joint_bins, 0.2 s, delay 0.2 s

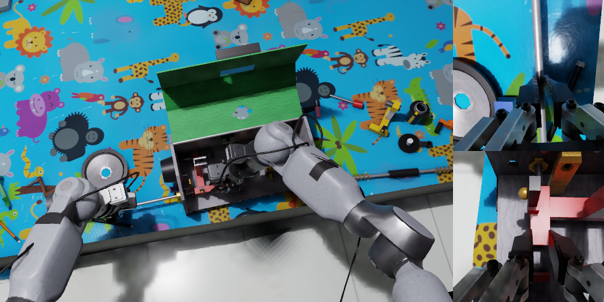R joints -23 78 -21 53 -13 -16 -61, 501 57 276, -1 51 -86, 100 2 0, 18. L joints 27 -41 28 -74 12 16 54, 488 307 276, 17 -13 -98, -98 -6 -16, 8. Camera 105 84 1605, 35 -6 -93, -17 -99 0

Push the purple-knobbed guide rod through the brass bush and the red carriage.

128 128 128 128 128 128 128 0 128 127 128 127 128 130 128 0
